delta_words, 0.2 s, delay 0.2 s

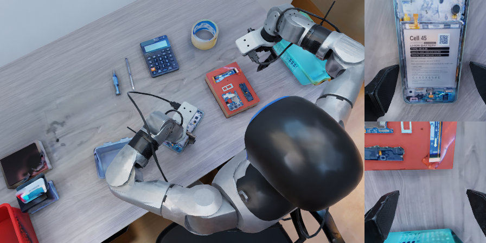R 219 695 430, -19 98 -9, -41 0 91, 82. L -8 775 206, 14 97 20, 86 -2 -51, 81. Camera 791, 0 95 30, 100 0 0

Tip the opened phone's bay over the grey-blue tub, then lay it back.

R right 0 tipaway 0 open 1 L left 1 down 4 away 4 ccw 1 open 1
